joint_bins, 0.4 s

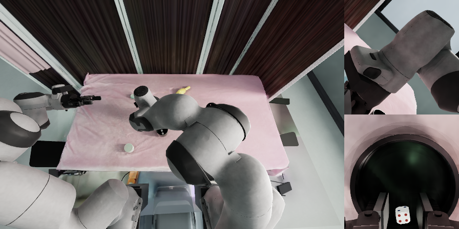R joints 39 36 0 -111 0 147 -44, 483 139 25, 0 0 -100, 62 -78 0, 23. L joints 49 37 -7 -99 -56 65 52, 487 399 263, 5 -100 1, -70 -3 71, 85. Camera 119 -5 877, 42 0 -91, 0 -100 0

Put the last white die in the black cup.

128 125 128 123 128 131 127 50 128 128 128 128 128 128 128 254
